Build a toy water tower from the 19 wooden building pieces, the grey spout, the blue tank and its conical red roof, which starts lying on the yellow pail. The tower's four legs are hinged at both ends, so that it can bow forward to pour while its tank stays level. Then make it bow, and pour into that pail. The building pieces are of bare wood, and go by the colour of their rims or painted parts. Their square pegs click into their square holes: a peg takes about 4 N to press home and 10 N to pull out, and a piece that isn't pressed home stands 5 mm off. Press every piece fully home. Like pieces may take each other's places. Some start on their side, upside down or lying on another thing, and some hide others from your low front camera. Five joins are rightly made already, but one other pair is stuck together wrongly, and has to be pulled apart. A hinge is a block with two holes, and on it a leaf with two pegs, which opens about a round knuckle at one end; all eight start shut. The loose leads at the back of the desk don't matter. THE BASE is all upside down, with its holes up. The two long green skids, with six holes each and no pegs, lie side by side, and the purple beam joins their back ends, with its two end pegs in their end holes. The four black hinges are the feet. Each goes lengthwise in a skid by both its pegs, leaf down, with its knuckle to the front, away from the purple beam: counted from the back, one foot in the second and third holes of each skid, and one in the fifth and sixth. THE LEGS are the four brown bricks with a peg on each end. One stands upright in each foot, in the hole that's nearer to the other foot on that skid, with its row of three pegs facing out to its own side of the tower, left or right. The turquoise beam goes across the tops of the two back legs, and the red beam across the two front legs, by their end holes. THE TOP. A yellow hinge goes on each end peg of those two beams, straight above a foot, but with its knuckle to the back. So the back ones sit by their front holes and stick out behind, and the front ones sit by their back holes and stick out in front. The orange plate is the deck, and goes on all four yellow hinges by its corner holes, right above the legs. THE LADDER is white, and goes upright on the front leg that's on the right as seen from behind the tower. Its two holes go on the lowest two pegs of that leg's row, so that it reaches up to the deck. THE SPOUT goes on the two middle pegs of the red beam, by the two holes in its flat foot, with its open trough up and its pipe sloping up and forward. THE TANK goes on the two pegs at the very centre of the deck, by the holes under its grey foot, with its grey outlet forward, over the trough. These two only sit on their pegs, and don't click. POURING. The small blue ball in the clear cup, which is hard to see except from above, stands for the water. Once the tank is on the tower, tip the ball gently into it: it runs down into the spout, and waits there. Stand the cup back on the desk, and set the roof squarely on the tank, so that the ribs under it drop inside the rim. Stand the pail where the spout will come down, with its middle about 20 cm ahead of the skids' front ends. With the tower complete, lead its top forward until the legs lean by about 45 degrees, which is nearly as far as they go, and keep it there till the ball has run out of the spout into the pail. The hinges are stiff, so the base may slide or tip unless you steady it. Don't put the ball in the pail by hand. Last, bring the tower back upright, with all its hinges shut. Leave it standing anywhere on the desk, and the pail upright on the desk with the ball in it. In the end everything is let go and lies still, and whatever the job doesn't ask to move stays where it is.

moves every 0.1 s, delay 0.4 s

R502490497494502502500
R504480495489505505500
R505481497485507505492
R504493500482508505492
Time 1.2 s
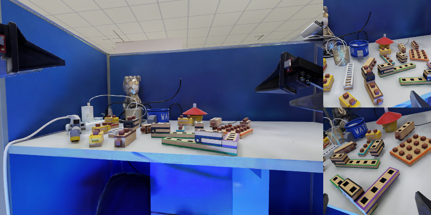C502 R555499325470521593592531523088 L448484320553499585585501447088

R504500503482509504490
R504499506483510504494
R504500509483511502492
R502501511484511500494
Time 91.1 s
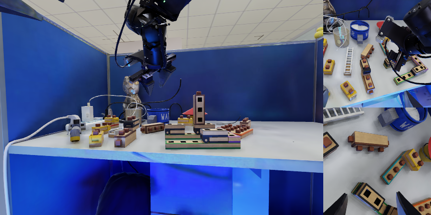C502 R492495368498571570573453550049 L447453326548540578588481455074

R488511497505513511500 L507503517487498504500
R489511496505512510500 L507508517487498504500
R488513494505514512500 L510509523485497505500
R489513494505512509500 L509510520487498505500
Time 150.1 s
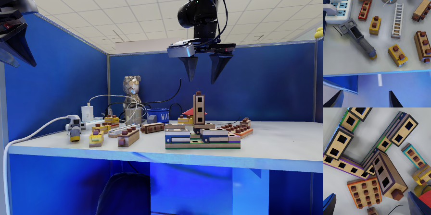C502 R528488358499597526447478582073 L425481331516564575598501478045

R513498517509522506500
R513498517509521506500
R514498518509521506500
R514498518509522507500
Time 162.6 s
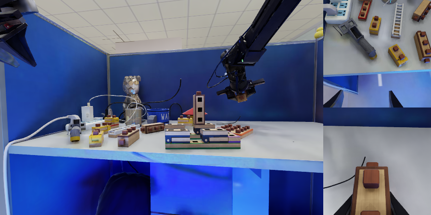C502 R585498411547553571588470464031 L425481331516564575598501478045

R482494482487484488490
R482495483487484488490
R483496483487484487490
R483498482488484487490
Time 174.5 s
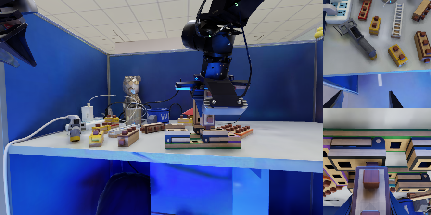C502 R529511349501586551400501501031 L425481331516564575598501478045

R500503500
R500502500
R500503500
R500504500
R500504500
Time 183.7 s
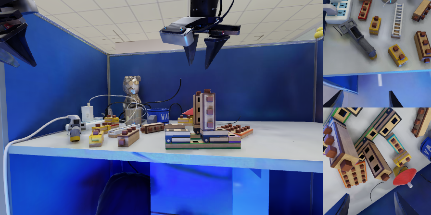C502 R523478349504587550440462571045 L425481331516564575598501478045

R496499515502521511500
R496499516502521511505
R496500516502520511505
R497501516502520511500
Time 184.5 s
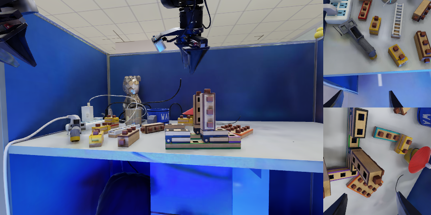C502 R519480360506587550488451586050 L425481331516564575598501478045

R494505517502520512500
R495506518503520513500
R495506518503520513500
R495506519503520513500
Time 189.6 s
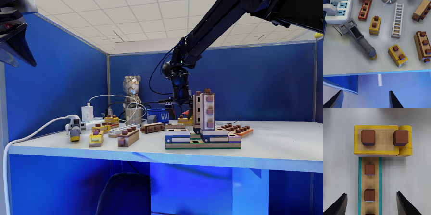C502 R519520400508587549599500483050 L425481331516564575598501478045

R500498501
R500498501
R500498501
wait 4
R501508504
R501515508
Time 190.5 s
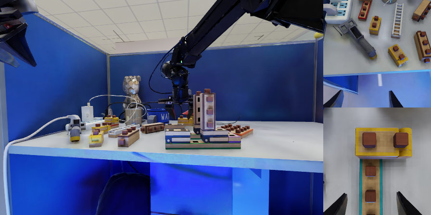C502 R518520401508587549599500483050 L425481331516564575598501478045

R501519510
R502517509
R501511508
R501509507
R501509505
R500507503
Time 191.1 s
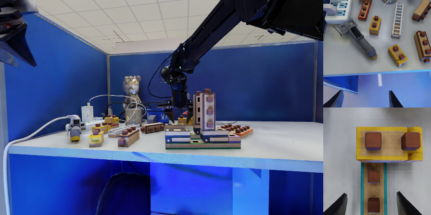C502 R517525402508587549599500483050 L425481331516564575598501478045

R500506504
R500506505
R501509504
R500508503
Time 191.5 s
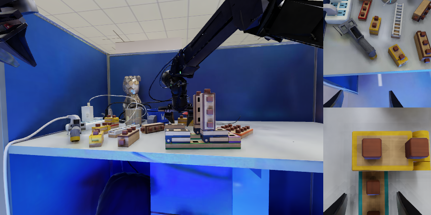C502 R519528405509587549598500482050 L425481331516564575598501478045

R500504502
R500502501
hold
hold
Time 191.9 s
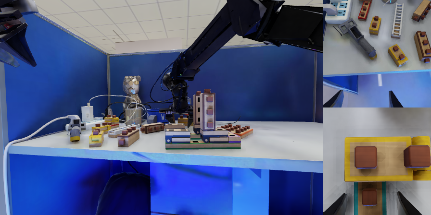C502 R519530406509586549598500482050 L425481331516564575598501478045

hold
hold
hold
hold
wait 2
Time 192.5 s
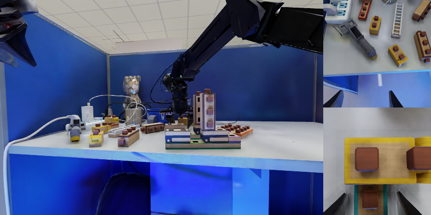C502 R519530407509586549598500482050 L425481331516564575598501478045

R500501500499500500467
R500501500499501500467
R500500499499501500481
R500500498500500500487
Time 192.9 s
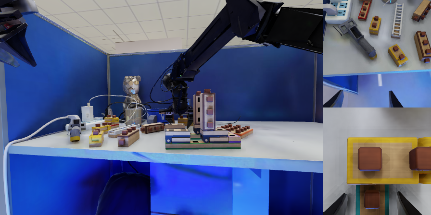C502 R519530407508587549599500483050 L425481331516564575598501478045

R501501498500500500487
R501500499499500500487
R501493498
R501485498
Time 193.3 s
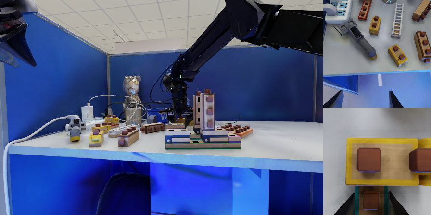C502 R518531407508587549599500483031 L425481331516564575598501478045

R501480499
R501477500
R501484499
R501490499
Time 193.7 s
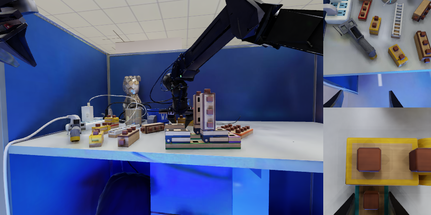C502 R519529406508587548599500483031 L425481331516564575598501478045

R501494499
R500494500
R500494500
R500494500
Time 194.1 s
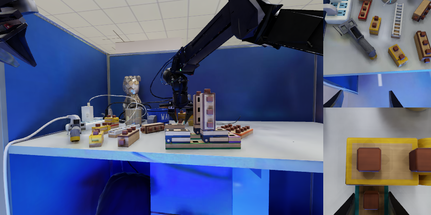C502 R519525406508588548599500483031 L425481331516564575598501478045

R500493500
R500494500
R500494500
R500493500
R500493500
R500494500
R500494500
R500494500
R500493500
R500494500
R500494500
R500494500
R500494500
R500494500
R500494500
R500494500
R500494500
R500495501
R500497500
R500497500
R500497501
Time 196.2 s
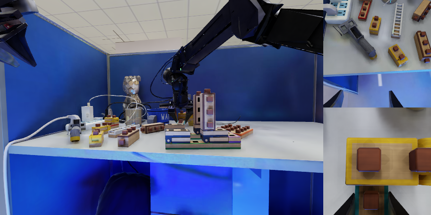C502 R519525406508587548599500483031 L425481331516564575598501478045

R500496501
R500497501
R498477495502500500490
R497457489502499500490
R496445481503498500490
R497446476502497500490
R501453471501497499490
R504458468500497499490
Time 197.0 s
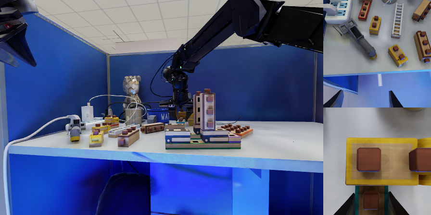C502 R519521405508588548599500483031 L425481331516564575598501478045

R507460465500496499490
R508461463500496499490
R511467460500495499490
R513472457500495499490
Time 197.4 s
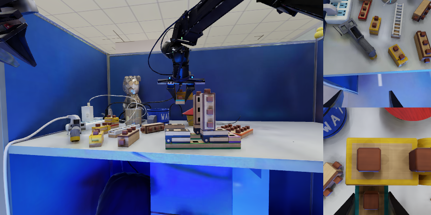C502 R518500396505586551599502487031 L425481331516564575598501478045

R514482460499495499490
R513490466499495500490
R511496472499496500490
R506498484
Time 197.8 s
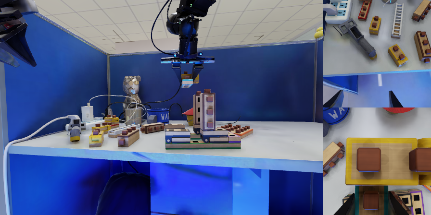C502 R521485381503586551600501492031 L425481331516564575598501478045

R504504491
R503512494500498500490
R502513495
R501509497
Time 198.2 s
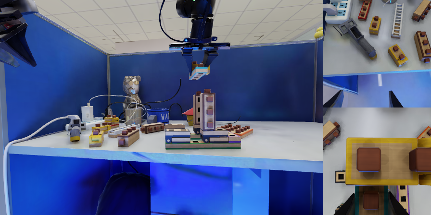C502 R527480368500587550600501497031 L425481331516564575598501478045

R501506498
R501506498
R501506498
R501506498500499500490
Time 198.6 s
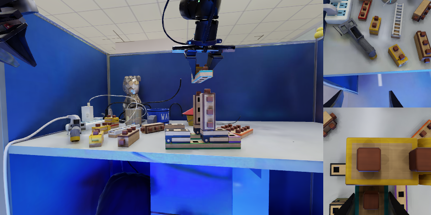C502 R528485365500587549600501499031 L425481331516564575598501478045

R501505499
R501504499
hold
hold
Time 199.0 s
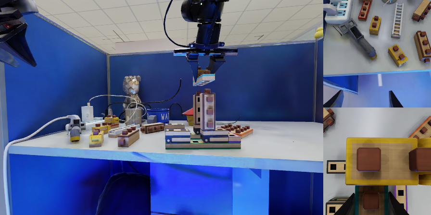C502 R529487363500587549600501500031 L425481331516564575598501478045

R499500502
R499500502
hold
hold
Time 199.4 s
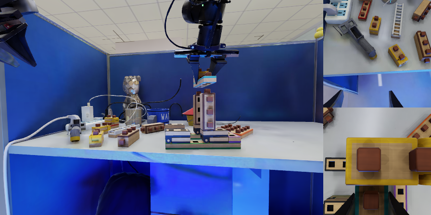C502 R529488362499587549600500500031 L425481331516564575598501478045

R499503501
R499506502
R500506501
R500506501501500500490
R500507502
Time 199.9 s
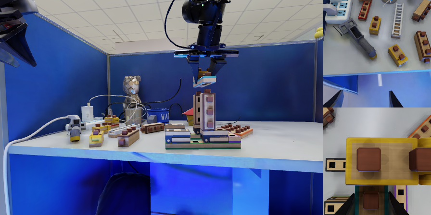C502 R529488363499587550600501500031 L425481331516564575598501478045

R500504502
R500501502
hold
hold
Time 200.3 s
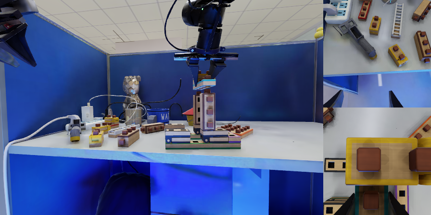C502 R529491363499587550600501501031 L425481331516564575598501478045

hold
hold
R502500500501501499490
R502500500501502499490
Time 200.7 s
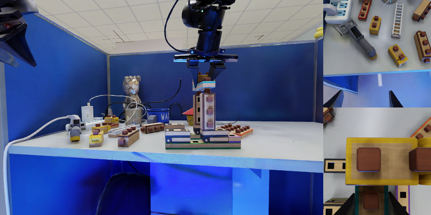C502 R528491363499587550600501501031 L425481331516564575598501478045

R502499501
R502499501
hold
hold
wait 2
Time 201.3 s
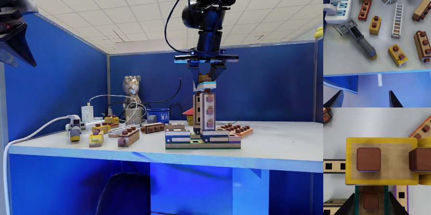C502 R529492363500586551600500500031 L425481331516564575598501478045

hold
hold
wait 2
R499499500500500501490
R498500499
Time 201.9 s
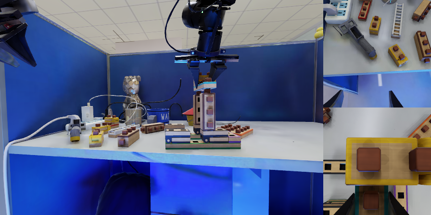C502 R529491363501586551600500500031 L425481331516564575598501478045

R498501499
hold
R499502500
R499503500
R499504500
R499504499
R499504499
